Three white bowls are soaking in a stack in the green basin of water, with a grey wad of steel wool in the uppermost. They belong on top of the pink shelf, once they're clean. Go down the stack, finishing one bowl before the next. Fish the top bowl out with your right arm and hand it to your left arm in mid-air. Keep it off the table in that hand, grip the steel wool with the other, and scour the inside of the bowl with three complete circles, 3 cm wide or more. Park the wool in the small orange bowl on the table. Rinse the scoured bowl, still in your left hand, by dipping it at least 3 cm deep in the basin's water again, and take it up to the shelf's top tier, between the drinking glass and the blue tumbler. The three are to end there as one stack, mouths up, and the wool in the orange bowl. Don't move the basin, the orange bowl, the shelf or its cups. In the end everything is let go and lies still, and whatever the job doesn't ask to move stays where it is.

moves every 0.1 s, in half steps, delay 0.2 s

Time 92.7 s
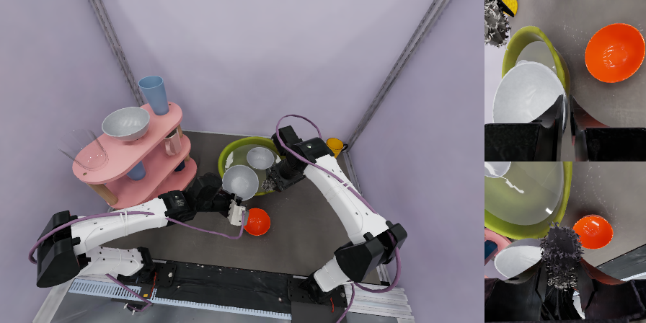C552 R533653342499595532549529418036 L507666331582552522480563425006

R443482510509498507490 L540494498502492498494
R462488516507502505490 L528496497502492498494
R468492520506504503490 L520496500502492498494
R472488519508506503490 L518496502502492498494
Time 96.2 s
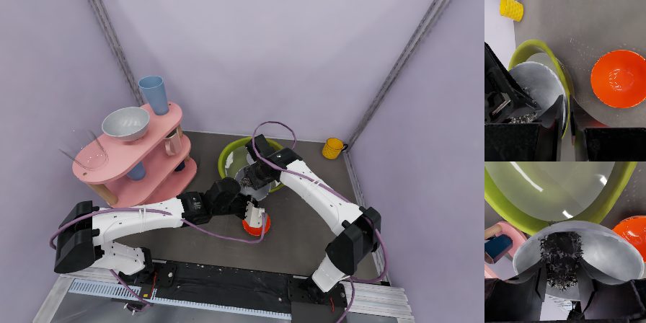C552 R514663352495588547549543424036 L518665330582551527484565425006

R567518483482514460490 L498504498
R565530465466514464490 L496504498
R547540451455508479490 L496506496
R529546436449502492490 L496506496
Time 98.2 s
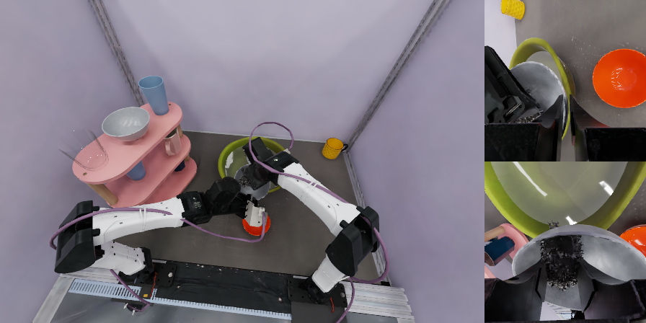C552 R514664354498585552551546427036 L518664331582550528485566426006

R550544438451508477490 L491516493495500507494
R531548430447502490490 L490514497495498507494
R501534434451492509490 L492508499
R477518436457486527490 L496502502
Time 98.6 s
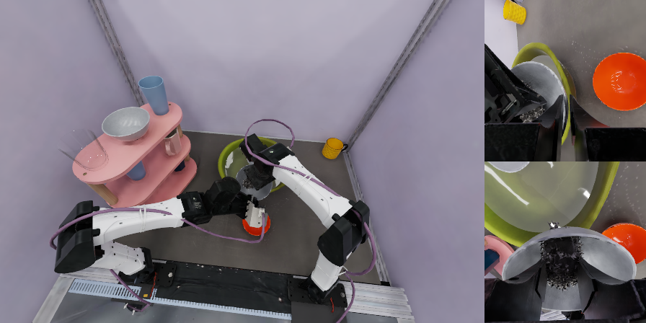C552 R518665350509591540552530420036 L519664330583550526484565426006

R458498450472484539490 L498496504
R446482464487482548490 L501494506
R446474488507484546490 L501494506
R455468509523490544490 L502494504
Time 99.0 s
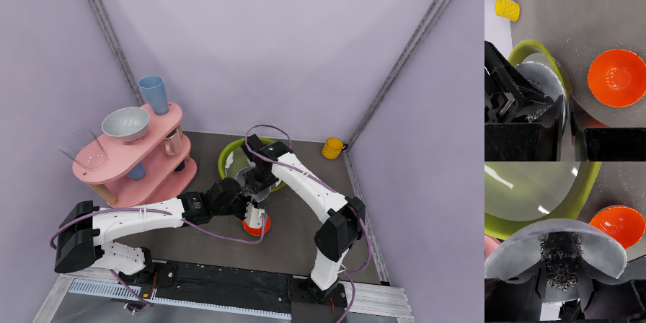C552 R514668346499597526552523418036 L518666329581553525482563425006

R474466535540496532490 L502492504
R486468554549500521490 L502492504
R511476561548506501490 L504492504
R531480565549510485490 L504492504
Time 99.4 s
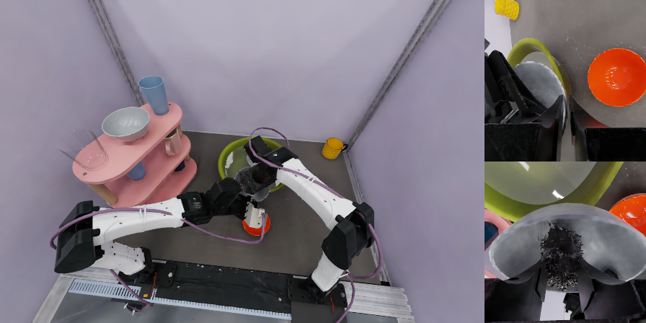C552 R509666347483593534549538422036 L517666329581553526483563424006

R554482548537514468490 L504492502
R570482531525516457490 L504492502
R579486509509518453490 L506492497
R588490492493522451490 L506494495
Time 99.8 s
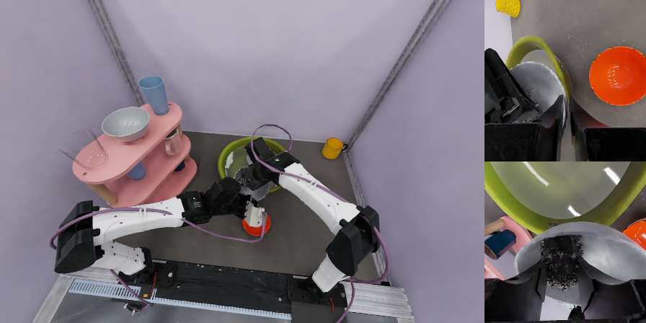C552 R511665354490586549549548427036 L517666330580553527484564425006

R579510471475518456490 L501502494
R571532452460516462490 L493514493
R549546436449508477490 L489520493497500506494
R528548428447500490490 L491518495497500506494
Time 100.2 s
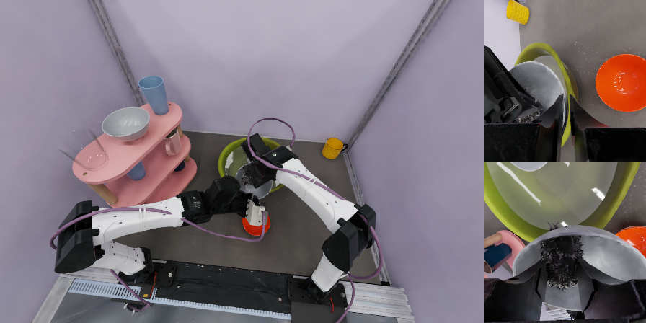C552 R516663354504588548551539424036 L519663331583548527486566426006

R501534432451492511490 L494512497
R478522432457486527490 L496508500
R460500450472484539490 L498504502
R446486464485480546490 L498504502
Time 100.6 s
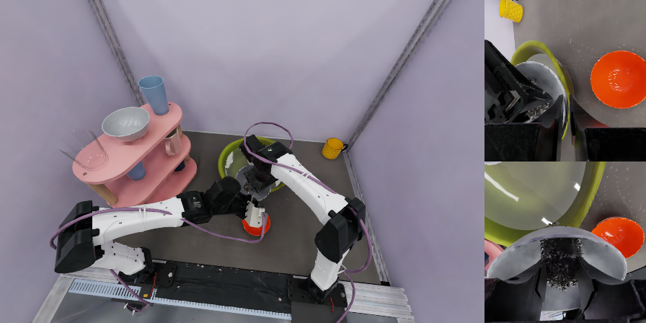C552 R517667348507595532552524418036 L518665330582551526483564425006

R448478488505484546490 L498504502
R453468509523488544490
R469466534538494532490
R480468553549500521490 L500496504
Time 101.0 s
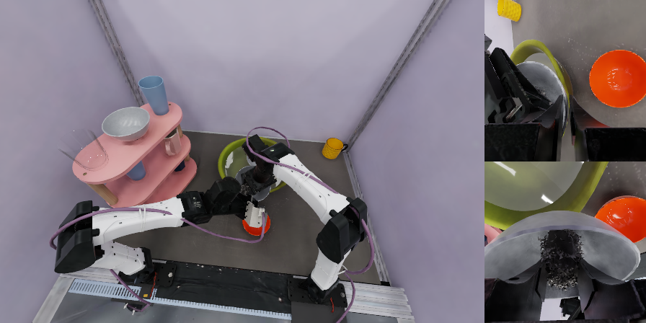C552 R512668345490596526551528419036 L518665330581552526483564425006

R505476560548504501490 L500496504
R529484561549510485490 L502496502
R554482548537514468490 L504494502
R570482533527516457490 L504494500
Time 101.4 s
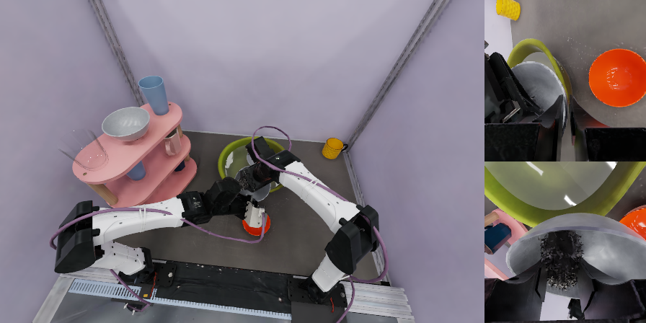C552 R510666351484589543547545424036 L517666330581553526483563425006

R579486509509520453490 L506494495
R586488493495522452490 L504496496
R579508471473518459490 L499504494
R567532450458516464490 L493512493497500506494
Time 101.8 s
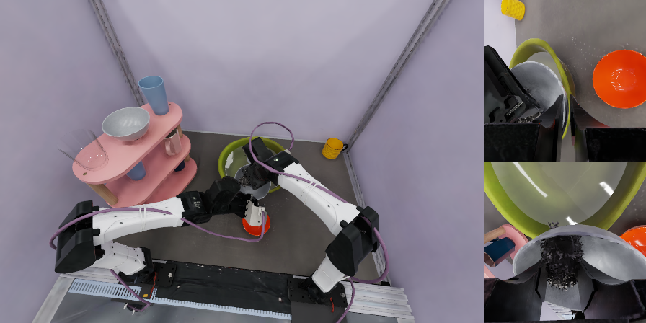C552 R514664354498585552550546427036 L518664331582550528485565426006

R547544436449508477490 L489516493497498508494
R528548428447500492490 L489514495497498506494
R500534430451492511490 L492510499
R477520434457486527490 L494502505
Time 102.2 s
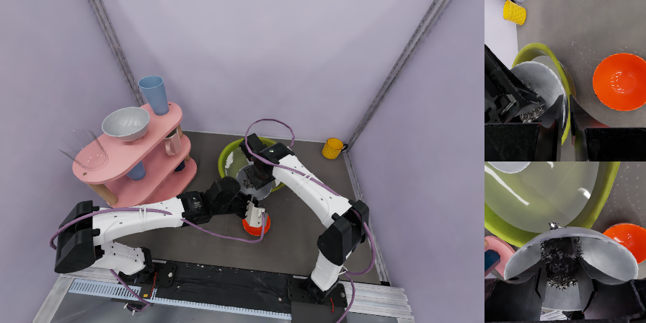C552 R518665351509591540552530420036 L519664330583550526484565426006

R458498450472482539490 L499496506
R444484464487480546490 L501496506
R461470490508486535490 L501498506
R481456512527494525490 L501500506
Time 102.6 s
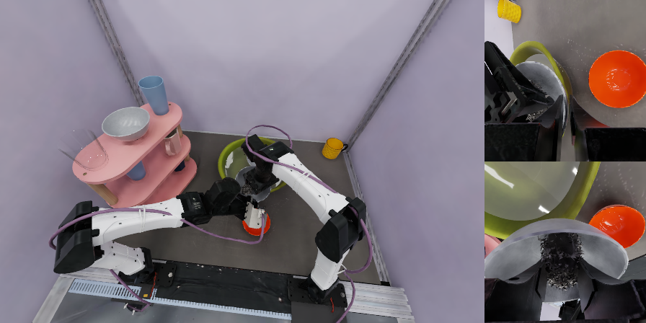C552 R514668345498597526552523418036 L518665329582552525483564425006

R509432511531500507490 L502496504
R532416502529504493490 L504496502
R544408481516506484490 L504496502
R548400463506506481490 L504496502
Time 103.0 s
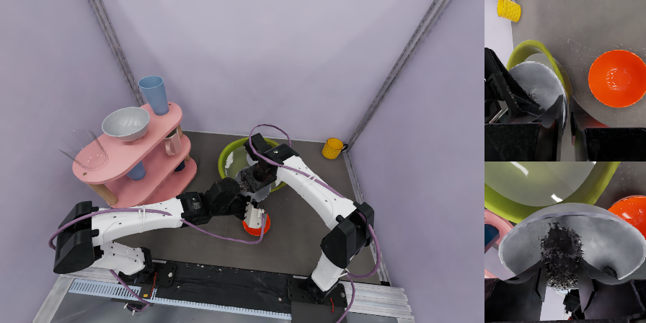C552 R511663347488593534550535421036 L518665329582552525483564425006

R539426453498502486490 L504496504
R535464456493502487490 L504496502
R532502462489502489490 L502498502
R525506469491502491490
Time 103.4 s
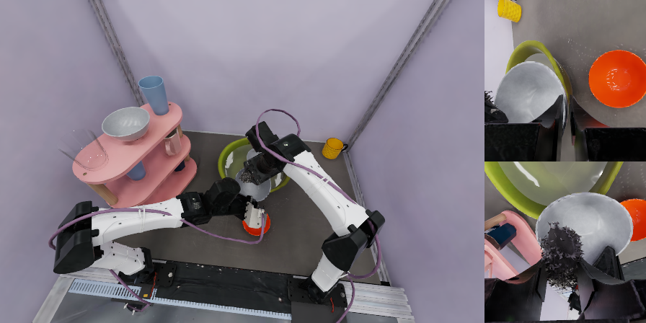C552 R514649347493590543550540423036 L518665329582551525483564425006

R517502476493500495490
R516500478496500496490
R512500483
R511498487
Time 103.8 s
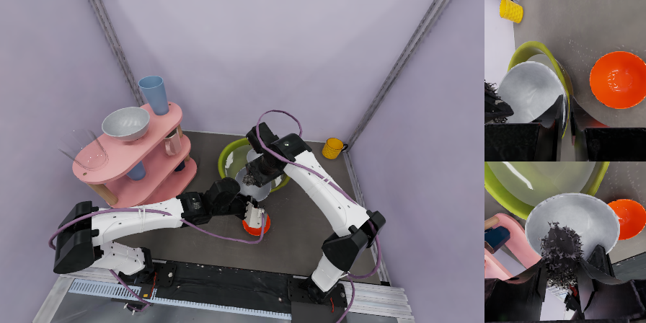C552 R516649345496592540551536422036 L518665329582551526484564425006

R507498489
R503502494
R502504498
R498506502
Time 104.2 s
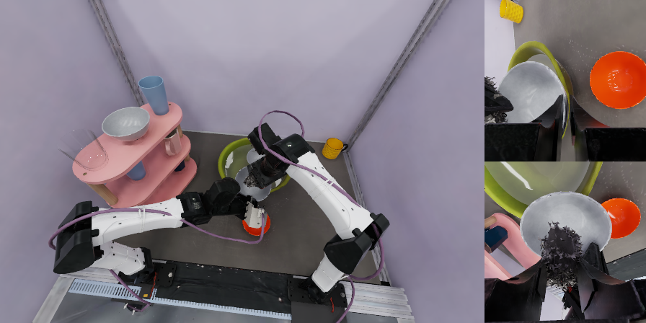C552 R518648343497592539551536421036 L518665329582551526484564425006

R498504502
R498502502
R498502502
R498502502
R498502502
R498502502
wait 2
R520502502498500500490
R544502499498502498490
R570502492496502498490 L499502506494498503494
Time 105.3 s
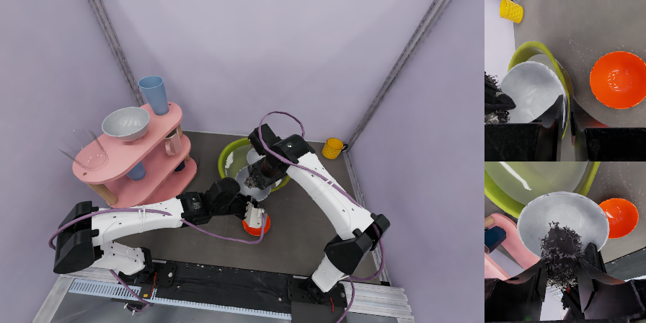C552 R518649342497592539551535421036 L518665329582551526484564425006

R587494488496502500490 L499502512490498505494
R589486484 L500502516487496507494
R577496465498496504490 L499500526477494511494
R565510449496494504490 L500496532467494512494
